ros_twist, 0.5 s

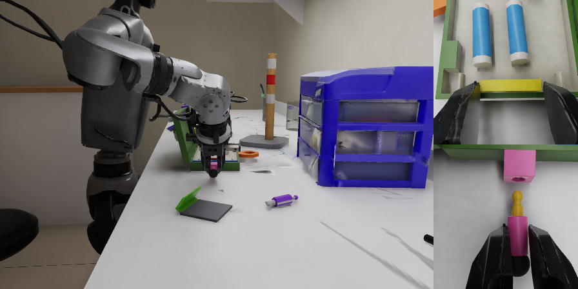R 167 -180 24, 8 49 -87, 99 -16 0, 13. L 212 69 32, -12 -71 -69, -98 17 0, 44. Camera 85 -795 208, 14 97 -21, 99 -14 0

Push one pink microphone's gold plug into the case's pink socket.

right_twist: {linear: {x: 0.002, y: 0.024, z: -0.011}, angular: {x: -0.01, y: -0.01, z: -0.04}}
right_gripper: {position: 0.000}
left_twist: {linear: {x: 0.000, y: 0.000, z: 0.000}, angular: {x: 0.00, y: 0.00, z: 0.00}}
left_gripper: {position: 0.000}
